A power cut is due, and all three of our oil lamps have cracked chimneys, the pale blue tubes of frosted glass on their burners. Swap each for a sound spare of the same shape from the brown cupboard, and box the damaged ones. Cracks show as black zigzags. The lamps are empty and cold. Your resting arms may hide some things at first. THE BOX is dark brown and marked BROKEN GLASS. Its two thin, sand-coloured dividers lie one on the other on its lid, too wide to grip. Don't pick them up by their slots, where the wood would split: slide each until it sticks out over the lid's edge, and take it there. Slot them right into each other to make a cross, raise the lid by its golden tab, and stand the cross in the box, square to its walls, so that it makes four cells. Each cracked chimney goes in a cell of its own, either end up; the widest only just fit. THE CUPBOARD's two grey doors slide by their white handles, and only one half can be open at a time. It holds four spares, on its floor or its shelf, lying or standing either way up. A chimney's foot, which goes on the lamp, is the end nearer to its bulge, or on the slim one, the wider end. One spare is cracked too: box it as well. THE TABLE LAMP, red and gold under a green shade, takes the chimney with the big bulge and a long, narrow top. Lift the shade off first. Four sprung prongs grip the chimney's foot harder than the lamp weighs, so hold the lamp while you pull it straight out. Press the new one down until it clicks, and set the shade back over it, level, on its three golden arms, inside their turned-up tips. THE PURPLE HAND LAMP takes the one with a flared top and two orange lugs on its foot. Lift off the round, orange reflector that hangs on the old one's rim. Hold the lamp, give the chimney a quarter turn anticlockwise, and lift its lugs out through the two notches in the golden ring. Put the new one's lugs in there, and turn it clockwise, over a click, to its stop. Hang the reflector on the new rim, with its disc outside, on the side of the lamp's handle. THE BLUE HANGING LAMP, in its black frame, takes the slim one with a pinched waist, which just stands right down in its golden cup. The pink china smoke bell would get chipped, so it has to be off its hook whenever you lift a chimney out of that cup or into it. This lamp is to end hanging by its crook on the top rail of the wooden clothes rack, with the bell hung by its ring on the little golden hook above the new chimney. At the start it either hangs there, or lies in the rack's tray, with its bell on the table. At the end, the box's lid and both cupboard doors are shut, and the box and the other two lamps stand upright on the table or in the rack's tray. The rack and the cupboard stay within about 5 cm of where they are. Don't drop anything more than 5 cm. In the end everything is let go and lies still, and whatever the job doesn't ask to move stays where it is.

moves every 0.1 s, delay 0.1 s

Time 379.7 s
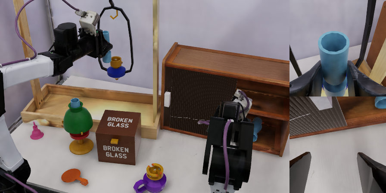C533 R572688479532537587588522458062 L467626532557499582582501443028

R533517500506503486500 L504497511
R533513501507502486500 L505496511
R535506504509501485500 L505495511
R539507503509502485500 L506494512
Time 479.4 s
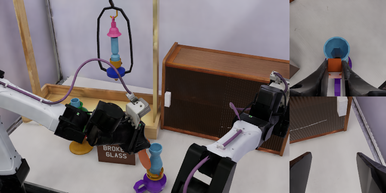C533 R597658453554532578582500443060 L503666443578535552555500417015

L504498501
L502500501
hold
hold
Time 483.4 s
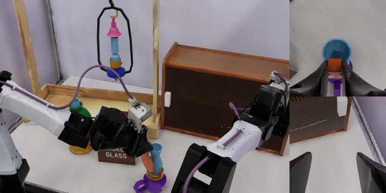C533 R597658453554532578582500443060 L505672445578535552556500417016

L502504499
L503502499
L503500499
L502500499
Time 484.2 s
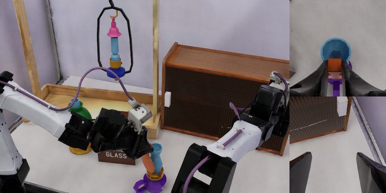C533 R597658453554532578582500443060 L505673444578534552556500417030

L501500500500500501527
hold
hold
L500498500
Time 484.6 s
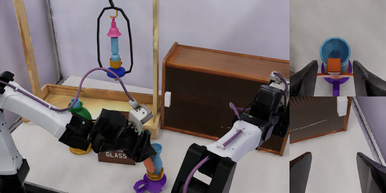C533 R597658453554532578582500443060 L505674444578535552555500417045

L500498500
L500498500
L500498500
L497494497
L494489494
L490484491
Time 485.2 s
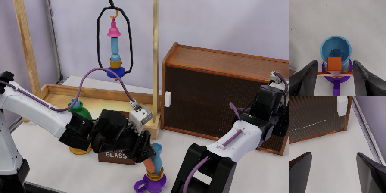C533 R597658453554532578582500443060 L505674444577536552555501417045

L486478491
L483473490499499496500
L481471492498498496500
L475473497497496498515
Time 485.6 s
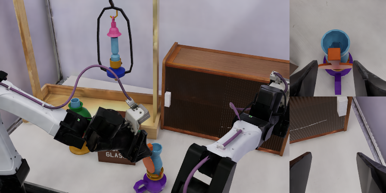C533 R597658453554532578582500443060 L501670442578536551554502416045

L469475500497494501515
L463476503496493503511
L459477505496492504500
L457479506495492505500
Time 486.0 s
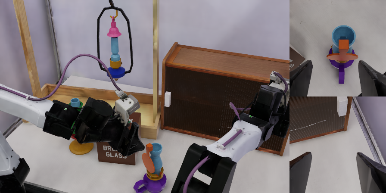C533 R597658453554532578582500443060 L491661442575539553558499419060

L456482506495492506500
L466489504497493505500
L469492504497494505500
L472494504498494505500
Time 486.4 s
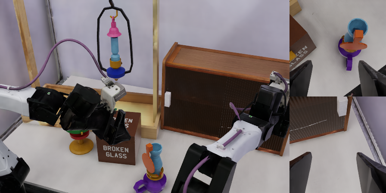C533 R597658453554532578582500443060 L483656444571543555562498421060

L473493504498495505500
L476490504498495503500
L479490504498495502500
L482492504499495501500
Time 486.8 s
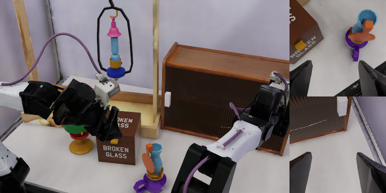C533 R597658453554532578582500443060 L477654444567548556564500423060

L484494504499495501500
L485494504499495501500
L485492504499496500500
L486491504500496499500
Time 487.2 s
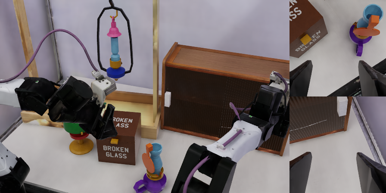C533 R597658453554532578582500443060 L474653445565551556565500424060

L487492504500496499500
L490494504500496499500
L493494504500496499500
L495496503501497498500
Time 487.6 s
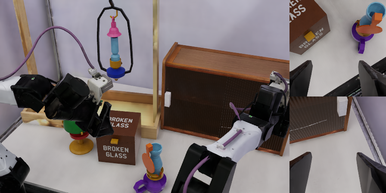C533 R597658453554532578582500443060 L472652445565552556566500425060

L496496503501497498500
L497496503501497498500
L497496503501497498500
L497496503501497498500
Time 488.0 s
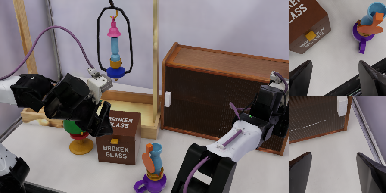C533 R597658453554532578582500443060 L472652445564551557567500425060

L497497501
L498498500
hold
hold
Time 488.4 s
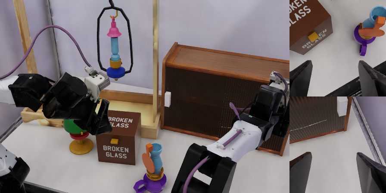C533 R597658453554532578582500443060 L471651446564549559568500427060

hold
hold
hold
hold
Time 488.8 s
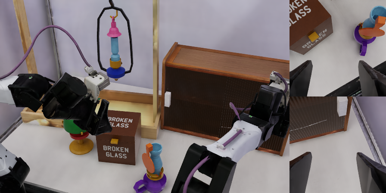C533 R597658453554532578582500443060 L471651446564549559568500427060

hold
hold
hold
hold
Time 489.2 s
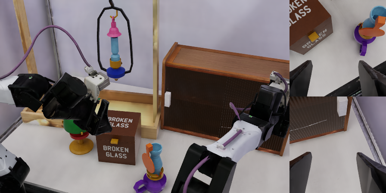C533 R597658453554532578582500443060 L471651446564549559568500427060

hold
hold
hold
hold
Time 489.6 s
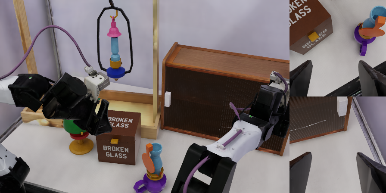C533 R597658453554532578582500443060 L471651446564549559568500427060

done
